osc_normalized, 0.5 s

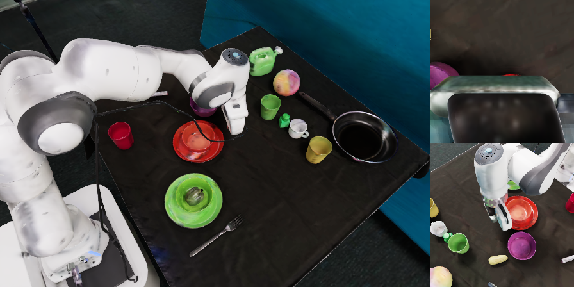R 602 25 111, 1 7 -100, -33 -94 -7, 57. Camera 230 -435 860, 31 44 -84, 82 -57 0

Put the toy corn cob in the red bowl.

[0.235, 0.271, 0.017, -0.012, 0.010, -0.063, -0.44]
